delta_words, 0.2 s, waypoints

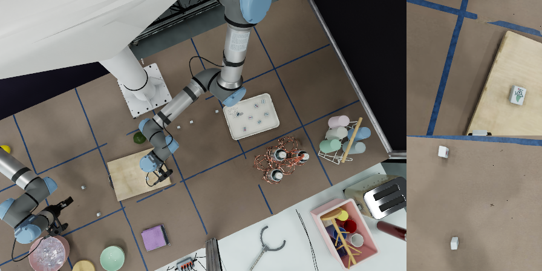R -745 1250 -241, -12 97 23, -88 0 -48, 88. L -241 1324 -28, 0 100 0, -78 0 -63, 16. Camera 1396, 0 100 9, 100 0 0

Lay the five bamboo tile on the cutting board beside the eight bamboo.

R left 1 down 1 tipaway 0 L left 67 down 21 near 41 cw 14 close 16
